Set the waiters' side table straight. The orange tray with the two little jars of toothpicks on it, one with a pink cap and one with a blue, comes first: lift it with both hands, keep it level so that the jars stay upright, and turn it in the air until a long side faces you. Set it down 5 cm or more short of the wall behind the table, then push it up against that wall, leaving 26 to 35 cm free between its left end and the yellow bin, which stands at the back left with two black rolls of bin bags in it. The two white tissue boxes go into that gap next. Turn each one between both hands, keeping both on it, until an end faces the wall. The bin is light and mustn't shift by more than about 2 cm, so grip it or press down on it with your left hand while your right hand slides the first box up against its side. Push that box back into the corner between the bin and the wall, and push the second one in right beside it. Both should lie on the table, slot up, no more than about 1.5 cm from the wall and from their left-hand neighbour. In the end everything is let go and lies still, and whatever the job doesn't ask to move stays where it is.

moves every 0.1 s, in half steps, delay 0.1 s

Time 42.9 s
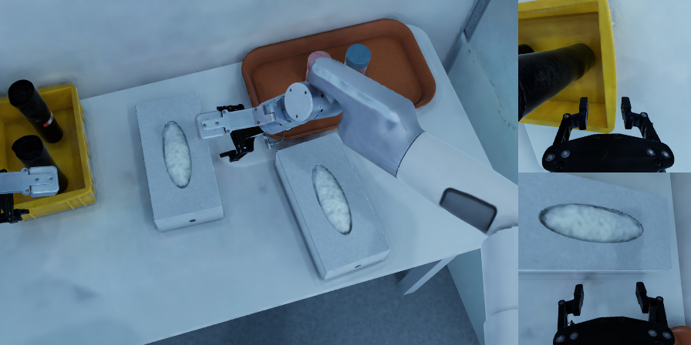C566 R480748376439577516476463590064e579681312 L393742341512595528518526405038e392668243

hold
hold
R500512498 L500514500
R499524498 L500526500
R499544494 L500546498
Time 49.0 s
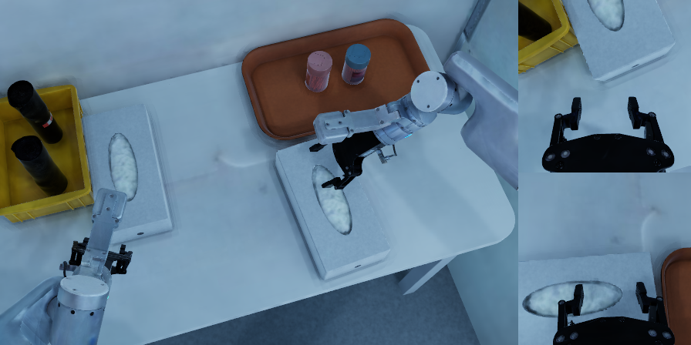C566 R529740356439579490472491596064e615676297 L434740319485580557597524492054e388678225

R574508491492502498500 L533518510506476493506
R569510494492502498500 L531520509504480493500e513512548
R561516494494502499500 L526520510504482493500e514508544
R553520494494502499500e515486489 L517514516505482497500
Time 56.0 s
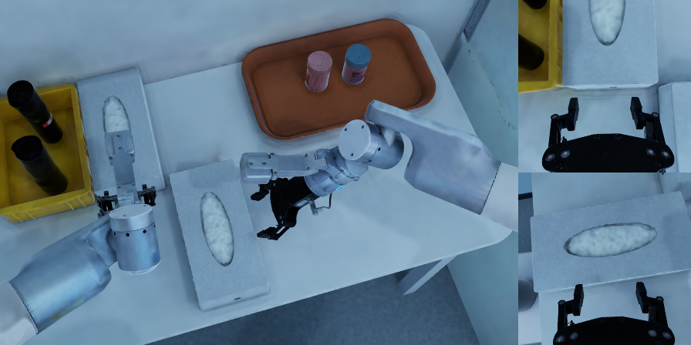C566 R498740332438578489491507599064e608676302 L437746346473578557596514525060e399671256

R491464459490534500500 L491486494500500500505e495474495
R491474459488534499500 L487484493
R491480459488534499500 L490486491
R491486459488534499500 L490488491
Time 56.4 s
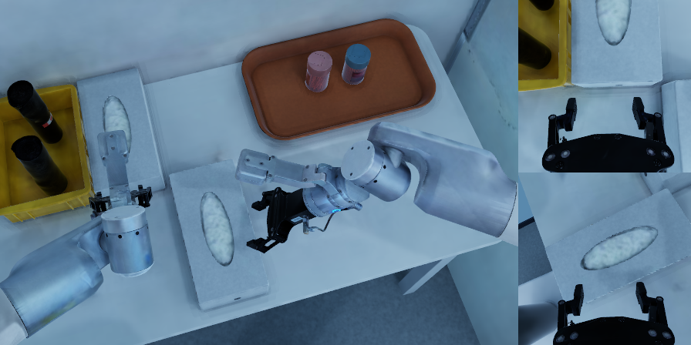C566 R496734325437578500518515597064e612679298 L435743344473578557596514525065e398668254

R491490459488534499500 L490488491
R490494456488534499500 L490488491
R488498456488534499500 L490488491e494480490
R488500456488534499500e491508504 L490488491e496478491
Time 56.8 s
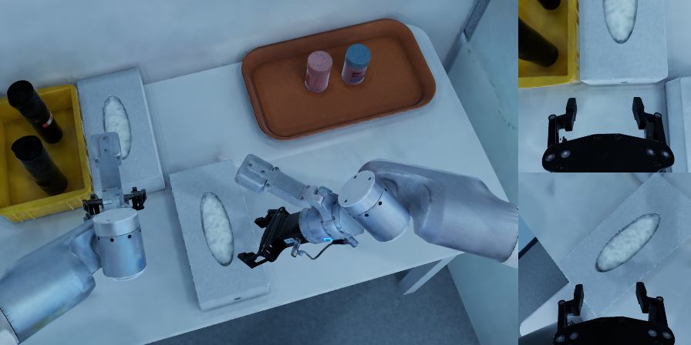C566 R495732318439579510544523587064e613684297 L434741342474578557596514525065e397666252

R487502458488534499500e488506507 L490486491
R489506458490532498500 L490486491
R488508456488532499500 L490488491
R488516454486534499500 L490488491
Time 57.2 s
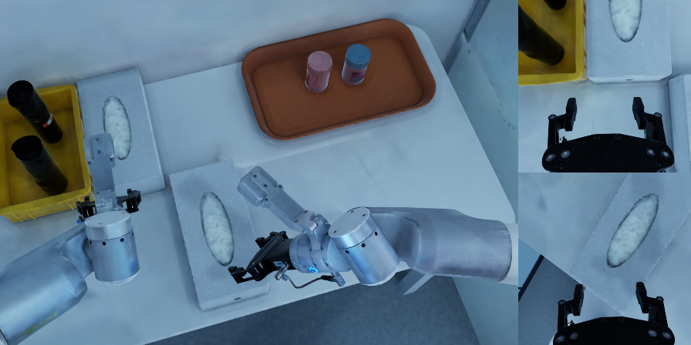C566 R493733311444581519565529570064e610687298 L432739340473578557596514525065e395664249

R488520454486534499500 L490488489
R487526452486532499500 L490488491
R487532452486532499500 L490488491
R490522465492518500500 L495492495e499484496
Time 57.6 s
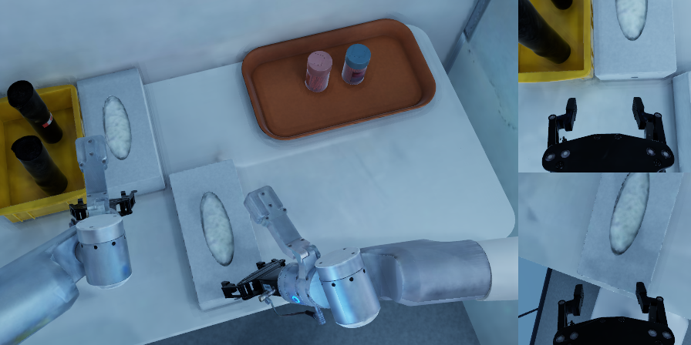C566 R492738304451583526582533547064e604692299 L430737338473578557596514525065e394662247

R491522469494512501500e476500513 L497492497500500500505e500482498
R495524478494518499500e476494517 L495492497500500500505
R494522480495514497500 L497492497
R492518482496512499500 L497496495
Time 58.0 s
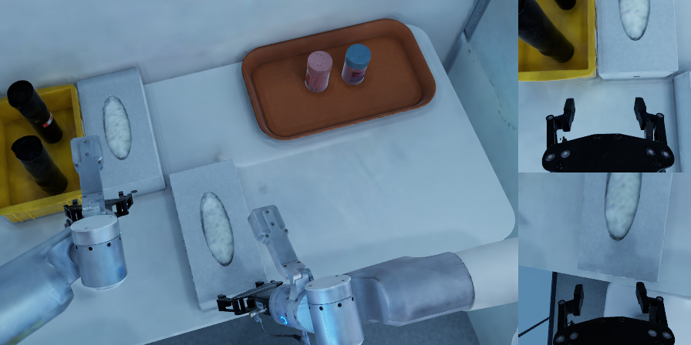C566 R491742299454585527586535536064e599694301 L429735338473578557596514526069e394661246

R494514488496508501500 L497498497
R497514487496506501500e488476518 L497498497
R498514491496508499500e484466523 L499498498
R499510496500506498500 L499498498
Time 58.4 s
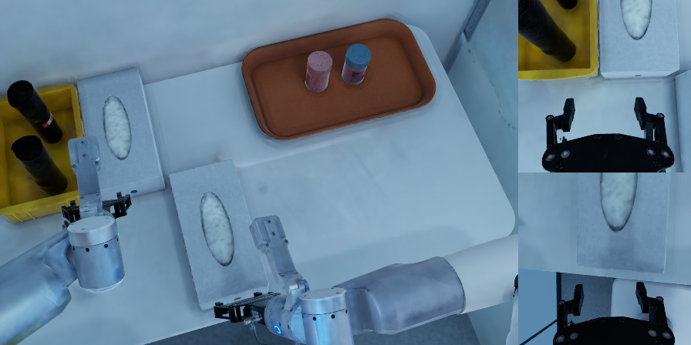C566 R490745296456586528589536530064e596694303 L429735337473578557596514526069e393660245

R495510495500506500500 L496496499
R498514491498506500500e482486514 L496496499
R497510493e486474517
Le501488502
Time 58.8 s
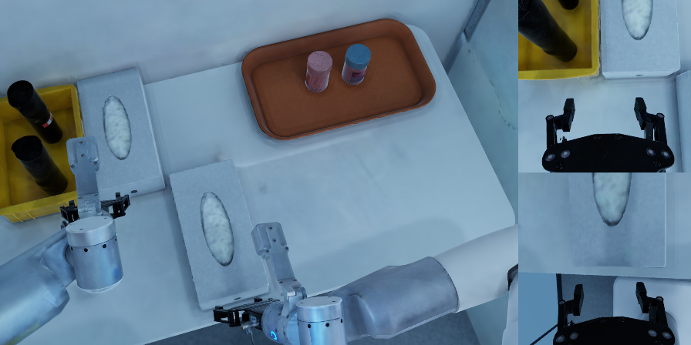C566 R490748295457586528590536526064e593691305 L428734337473578557596514526069e393660244

R497498503 Le501488502
hold
hold
hold
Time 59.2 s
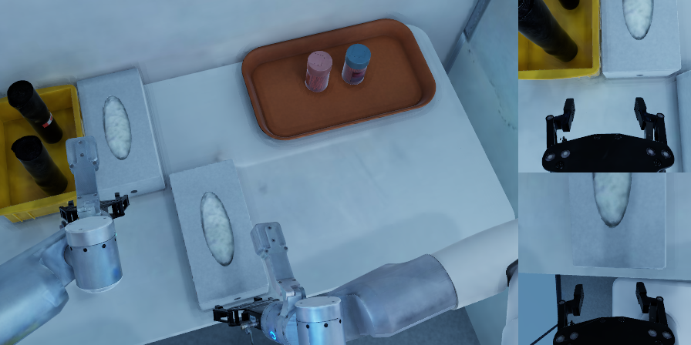C566 R490747295457586529590536526064e593690306 L428734337473578557596514526069e393659244

hold
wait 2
R500512500
R500522500
R503542497
